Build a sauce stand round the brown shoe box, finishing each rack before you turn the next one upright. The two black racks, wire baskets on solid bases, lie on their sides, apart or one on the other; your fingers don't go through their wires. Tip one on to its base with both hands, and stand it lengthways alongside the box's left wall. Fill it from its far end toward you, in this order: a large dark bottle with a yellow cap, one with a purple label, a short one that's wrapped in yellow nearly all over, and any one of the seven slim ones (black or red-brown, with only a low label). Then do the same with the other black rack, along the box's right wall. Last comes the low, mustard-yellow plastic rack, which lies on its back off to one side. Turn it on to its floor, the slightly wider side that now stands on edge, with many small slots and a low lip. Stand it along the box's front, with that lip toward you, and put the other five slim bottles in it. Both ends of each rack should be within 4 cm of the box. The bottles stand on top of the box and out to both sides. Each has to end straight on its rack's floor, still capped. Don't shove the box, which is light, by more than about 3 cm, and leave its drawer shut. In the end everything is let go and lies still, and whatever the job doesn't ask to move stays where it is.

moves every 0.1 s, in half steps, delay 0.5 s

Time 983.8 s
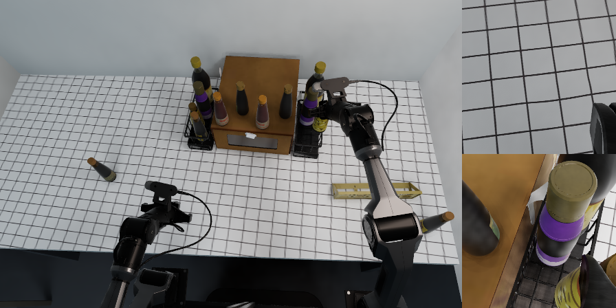C564 R549698382489574566599503514026 L435715313513585552596502473000

R491482511508496501490
R495480511508498501490
R497480510508500499490
R497480510508500499490
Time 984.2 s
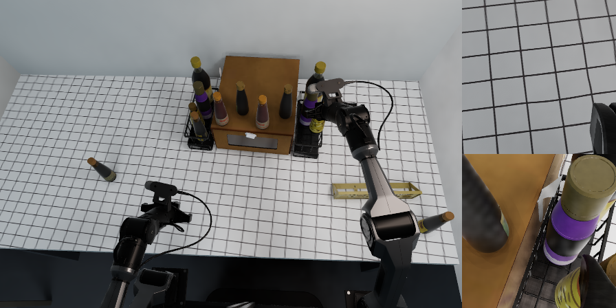C564 R547700383487575565599502517026 L435715313513585552596502473000

R497478510508500501490
R499482508508500501490
R501488506
R500492504
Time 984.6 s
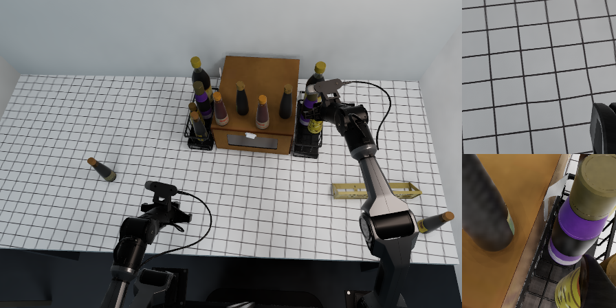C564 R546701383486575564598503518026 L435715313513585552596502473000

R502496500
hold
hold
R502520500
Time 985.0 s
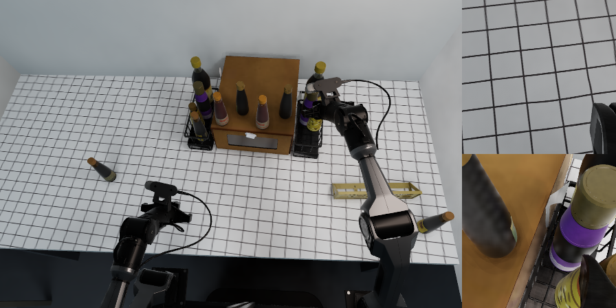C564 R545699384486573566598503518026 L435715313513585552596502473000

R502542502
R502554502
R502552504
R502542504
R500524502
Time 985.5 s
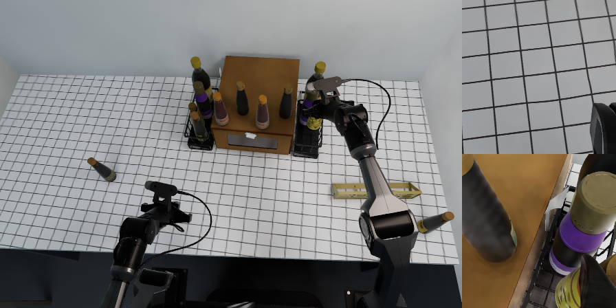C564 R545699384485573567598503518026 L435715313513585552596502473000

R500520502
R502520502
R502522502
R502522504
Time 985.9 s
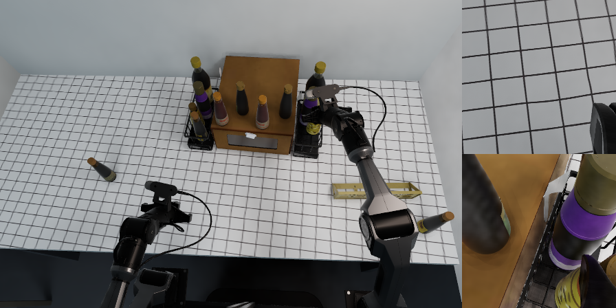C564 R546708384486573567598502518026 L435715313513585552596502473000

R504522504
R504524504
R506528503
R506526501
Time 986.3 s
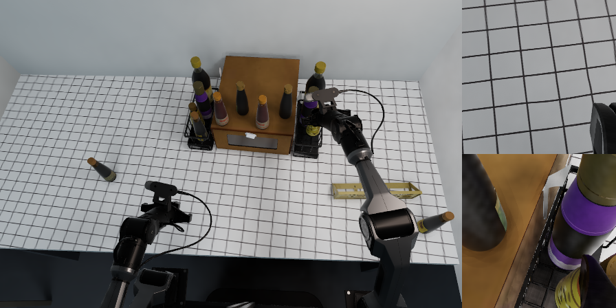C564 R546711385486572568598502518026 L435715313513585552596502473000

R504520502
R504514502
R504512502
R504512502
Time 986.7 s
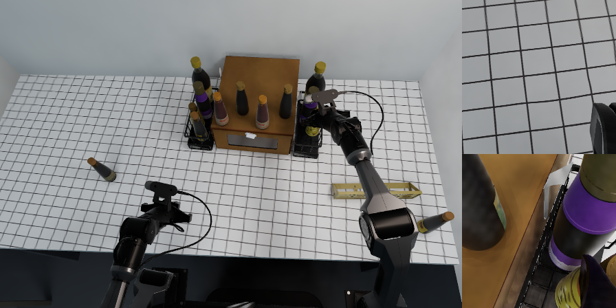C564 R546712385486572568598502518026 L435715313513585552596502473000

R504512502
R502510500
R502506500
hold
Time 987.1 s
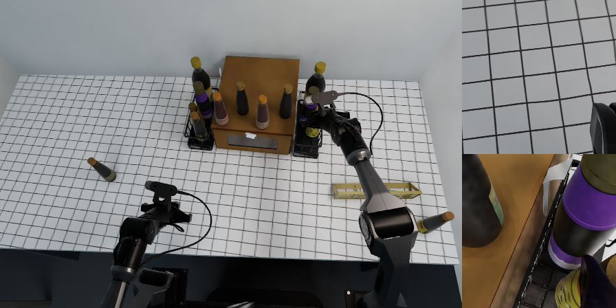C564 R546714385486572568598502518026 L435715313513585552596502473000

hold
R500502500498500498540
R500502500500500498540
R500502498500500500538
R500504498498500500518
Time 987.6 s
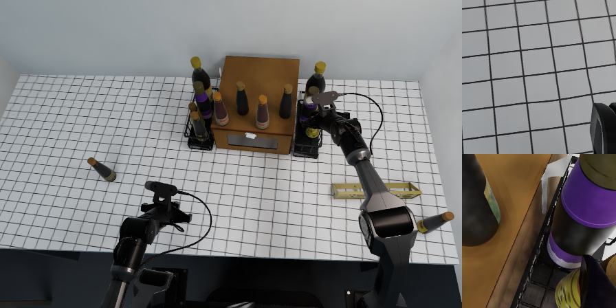C564 R546715385486572568598502518026 L435715313513585552596502473000

R500506496
R500506496
R500506496
R500506496
R504490479
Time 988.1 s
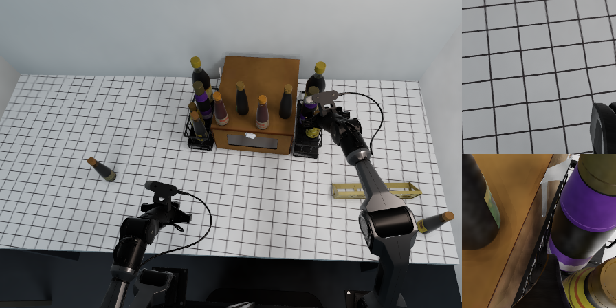C564 R546714386486572568598502518068 L435715313513585552596502473000

R506472463
R512456446498502500500
R517442438500506500500
R529448433498514502500
R539462429496522502500
R547476429494530503500
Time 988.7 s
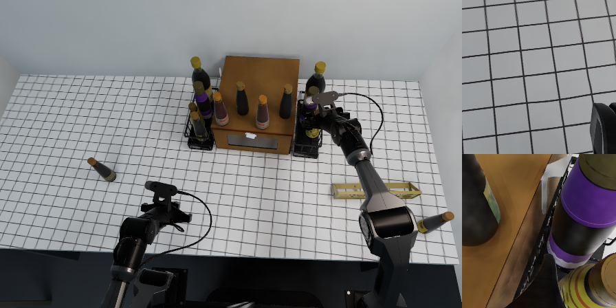C564 R547715384486573567598502518070 L435715313513585552596502473000

R551484428494534503500
R553488430496534502500
R553488428496534502500
R553490430498534500500
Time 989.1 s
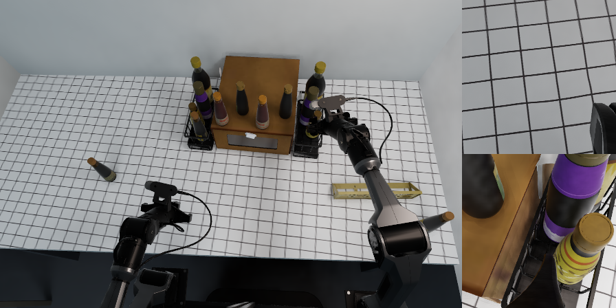C564 R549708375488574567599503514070 L435715313513585552596502473000

R555490428500534500500
R555492428502534498500
R553494428502532498500
R553494430502532498500
